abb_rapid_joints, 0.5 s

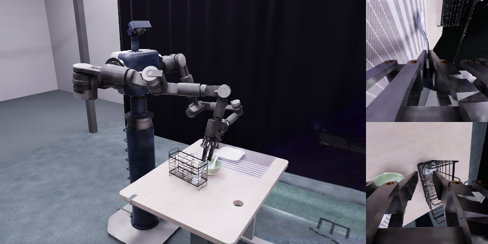R joints -8 107 46 -9 28 101 42, 586 -165 145, -9 -29 -95, -32 -90 30, 30. L joints -104 -80 99 -85 -81 101 -7, 387 177 60, -27 -89 -37, -6 -36 93, 4. Camera 1173 -1250 781, -52 78 -34, 83 56 0
T_ROB_R: MoveAbsJ [-7.6,107.5,46.1,-8.8,28.1,101.0,42.0], vmax, fine, tool0;
T_ROB_R: g_MoveTo 30.5;
T_ROB_L: MoveAbsJ [-104.4,-80.2,98.6,-85.5,-81.4,101.3,-7.3], vmax, fine, tool0;
T_ROB_L: g_MoveTo 4.0;

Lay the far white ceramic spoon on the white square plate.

T_ROB_R: MoveAbsJ [-11.6,103.0,45.3,-20.4,28.3,106.7,44.3], vmax, fine, tool0;
T_ROB_R: g_MoveTo 31.8;
T_ROB_L: MoveAbsJ [-104.4,-80.3,98.8,-84.9,-81.1,101.2,-7.0], vmax, fine, tool0;
T_ROB_L: g_MoveTo 19.7;
